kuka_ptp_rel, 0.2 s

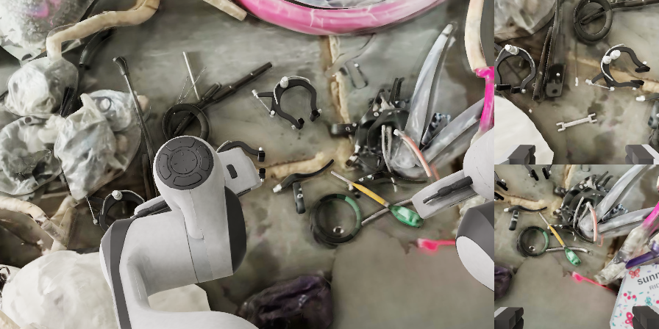R joints 0 -37 0 -159 -1 120 45, 326 -235 307, -2 -1 -100, 1 -100 1, 78. L joints -2 1 -8 -139 1 140 33, 478 142 217, 1 0 -100, 2 -100 0, 64. Camera 284 145 1176, 23 -10 -97, -40 -92 0

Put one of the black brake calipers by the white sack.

L: PTP_REL {A1 -0.75, A2 4.66, A3 -0.08, A4 3.82, A5 0.74, A6 0.75, A7 -1.36}
